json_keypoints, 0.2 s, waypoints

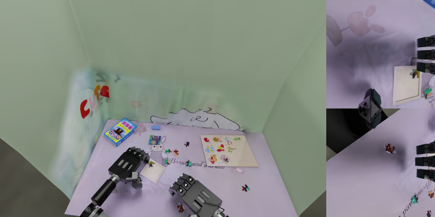R 208 -110 69, -15 -7 -99, -98 -8 16, 114, tips -111 -42 144, -160 -172 129, -134 -193 130, -109 -213 122. L 372 125 36, -19 -3 -98, 96 19 -19, 114, tips -109 42 144, -160 172 128, -134 194 125, -108 213 119. Base. Camera 44 0 885, 71 0 -71, 0 -100 1
{"right": {"points": [225.7, -102.3, 187.3, 273.6, -105.1, 58.5, 141.7, -115.6, 79.4], "thumb": [-111.4, -41.8, 143.6], "index": [-160.1, -171.9, 129.0], "middle": [-134.3, -193.0, 129.7], "ring": [-108.7, -213.2, 121.7]}, "left": {"points": [394.6, 129.1, 153.2, 436.1, 137.9, 22.5, 307.2, 112.0, 48.5], "thumb": [-109.1, 42.2, 143.9], "index": [-159.6, 172.4, 128.0], "middle": [-134.5, 193.9, 124.7], "ring": [-107.9, 213.1, 119.0]}, "base": [0.0, 0.0, 0.000]}

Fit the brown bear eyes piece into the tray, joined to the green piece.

{"right": {"points": [214.1, -103.5, 185.9, 261.4, -107.1, 57.0, 129.7, -116.1, 78.2], "thumb": [-111.4, -41.9, 143.6], "index": [-160.0, -171.8, 129.1], "middle": [-134.3, -192.9, 129.8], "ring": [-108.6, -213.1, 121.8]}, "left": {"points": [394.7, 129.0, 153.2, 436.1, 137.8, 22.4, 307.2, 112.0, 48.6], "thumb": [-109.0, 42.4, 143.8], "index": [-159.3, 172.1, 128.2], "middle": [-134.1, 193.4, 124.3], "ring": [-107.8, 212.9, 119.1]}, "base": [-0.2, -0.2, 0.000]}
